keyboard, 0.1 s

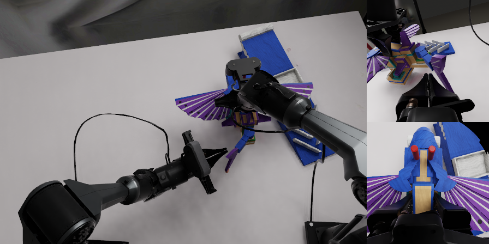R 93 695 373, -3 92 40, 100 0 8, 31. L 27 721 240, 83 32 45, 36 30 -88, 0. Camera 843, -9 91 41, 99 10 0

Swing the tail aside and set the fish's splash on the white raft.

R> x31 L> d5 s5
